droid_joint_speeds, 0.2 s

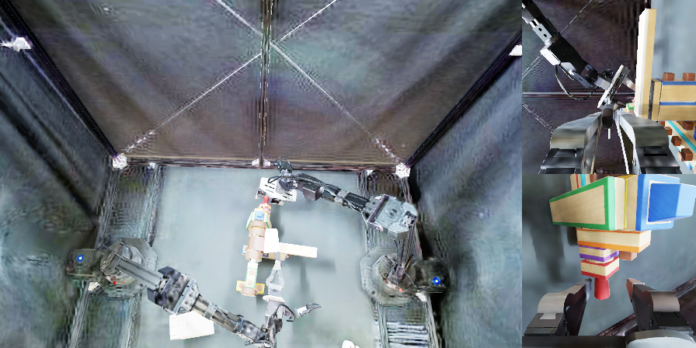R joints -36 19 7 23 38 48, 253 -15 88, 6 49 -87, 12 86 50, 44. L joints -23 50 -27 84 102 -24, -8 -61 174, 98 -18 0, 0 0 -100, 10. Camera -220 6 1246, 44 0 -90, 3 -100 2

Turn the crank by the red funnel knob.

[0.00, 0.00, -0.01, -0.01, 0.01, 0.00, 0.27, 0.00, 0.00, 0.00, 0.00, 0.00, 0.00, 1.00]
